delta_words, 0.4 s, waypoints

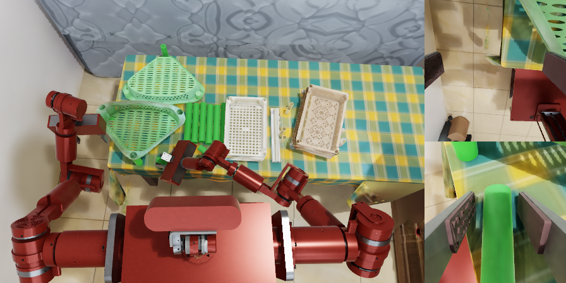R -218 1236 364, -63 73 27, 38 -1 92, 40. L -454 1108 406, -1 100 -3, 100 1 3, 94. Camera 1256, -1 94 34, 100 1 0

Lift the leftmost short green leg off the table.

R close 23 L right 16 up 6 away 10 tipaway 3 cw 4 tipright 1 close 37
